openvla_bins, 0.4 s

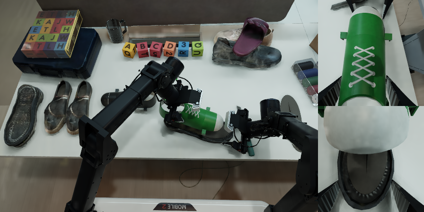R 263 104 875, -64 20 74, 25 -86 45, 87. L 90 21 825, 50 51 70, -25 86 -45, 71. Camera 853, -6 -47 -88

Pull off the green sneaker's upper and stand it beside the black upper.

128 128 128 128 128 128 134 128 128 128 128 128 127 86
